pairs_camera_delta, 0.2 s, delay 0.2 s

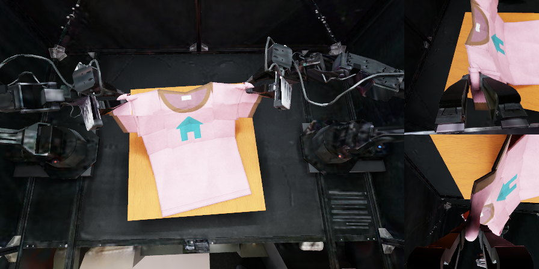R 127 -131 620, -77 5 64, -9 98 -18, 14. L -212 -95 604, 71 -11 70, 30 94 -15, 11. Camera 840, 1 -30 -95

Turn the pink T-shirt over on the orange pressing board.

R: position x=+5 y=-20 z=-107 rotation rx=+8.3 ry=-2.1 rz=-1.3 grip=-14 | L: position x=+5 y=-30 z=-101 rotation rx=+7.1 ry=+1.9 rz=+5.1 grip=-11
